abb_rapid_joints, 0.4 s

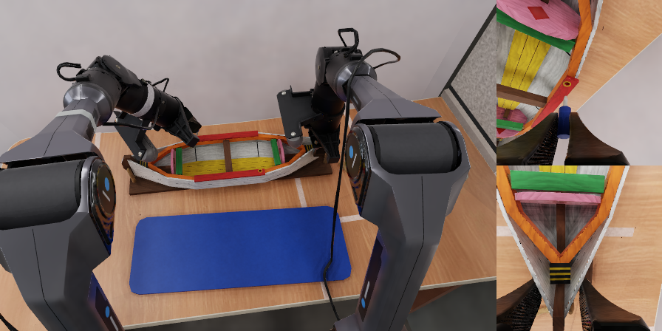R joints -5 113 -84 0 61 -93, 394 -191 68, 6 0 -100, 100 -1 6, 33. L joints 3 111 -83 -38 55 -98, 440 62 114, 28 -49 -83, 87 49 0, 10. Camera -31 6 646, 56 -7 -83, -12 -99 0
T_ROB_R: MoveAbsJ [-4.9,113.0,-83.8,0.0,61.4,-93.5], vmax, fine, tool0;
T_ROB_R: g_MoveTo 33.2;
T_ROB_L: MoveAbsJ [2.7,111.3,-82.9,-38.0,55.1,-98.1], vmax, fine, tool0;
T_ROB_L: g_MoveTo 9.9;

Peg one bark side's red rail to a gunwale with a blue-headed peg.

T_ROB_R: MoveAbsJ [-4.8,113.2,-83.7,0.0,61.2,-93.3], vmax, fine, tool0;
T_ROB_R: g_MoveTo 29.7;
T_ROB_L: MoveAbsJ [2.8,111.8,-81.2,-38.7,53.3,-96.8], vmax, fine, tool0;
T_ROB_L: g_MoveTo 0.0;
